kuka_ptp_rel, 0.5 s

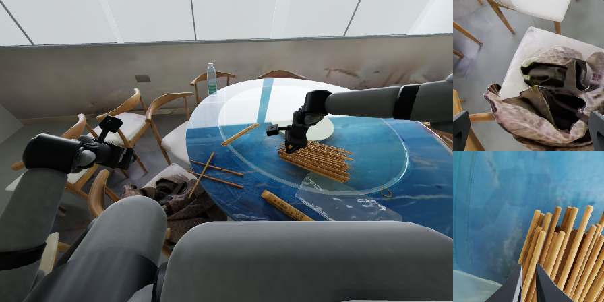R joints -74 45 -81 -94 21 49 -52, 495 -199 101, 1 1 -100, 97 -25 1, 10. L joints 31 53 62 -146 35 77 -35, 419 420 164, 65 4 -76, -18 -96 -21, 89. Torso joints 589. Base. Camera 61 60 549, 70 0 -72, 0 -100 0

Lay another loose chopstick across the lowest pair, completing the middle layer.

R: PTP_REL {A1 4.40, A2 7.86, A3 4.45, A4 5.86, A5 -2.98, A6 -5.04, A7 -2.79}
R: GRIP(9.1)
